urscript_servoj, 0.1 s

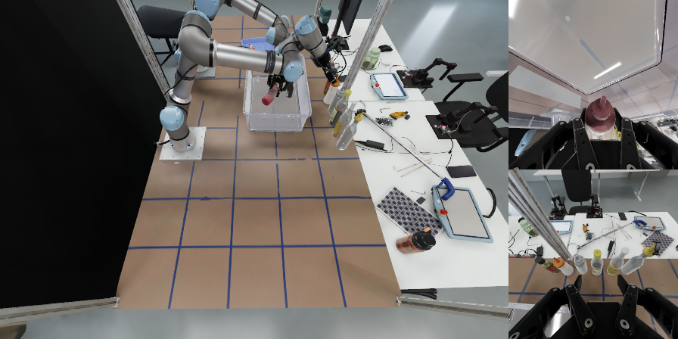R joints 92 -63 73 -140 -91 1, 823 -212 332, 64 0 -77, 1 -100 0, 75. L joints -108 -126 -75 -84 47 -63, 540 -131 166, -37 -59 -71, 79 -60 8, 55. Camera 436 -1116 995, -1 49 -87, 100 0 -1
servoj([1.6126, -1.0998, 1.2802, -2.4375, -1.5940, 0.0237]) # right
rq_move(37) # right
servoj([-1.8763, -2.2058, -1.3048, -1.4601, 0.8118, -1.0930]) # left
rq_move(96) # left

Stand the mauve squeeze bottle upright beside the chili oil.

rq_move(36) # right
servoj([-1.7594, -2.2291, -1.0966, -1.6561, 0.8280, -0.7442]) # left
rq_move(212) # left
